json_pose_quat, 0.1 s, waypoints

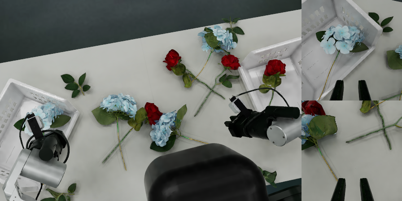R 284 -302 121, 38 41 -83, 49 -85 -19, 21. L 359 338 200, 48 11 -87, 22 -98 0, 21. Camera 138 42 1158, 28 -7 -96, -24 -97 0
{"right": {"position": [0.284, -0.302, 0.121], "rotation": [0.161, -0.930, -0.222, -0.243], "gripper": 0.021}, "left": {"position": [0.359, 0.338, 0.200], "rotation": [0.029, -0.961, -0.106, -0.254], "gripper": 0.021}}

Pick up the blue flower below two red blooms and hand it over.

{"right": {"position": [0.262, -0.245, 0.109], "rotation": [0.174, -0.878, -0.358, -0.264], "gripper": 0.022}, "left": {"position": [0.360, 0.338, 0.201], "rotation": [0.029, -0.960, -0.107, -0.256], "gripper": 0.022}}
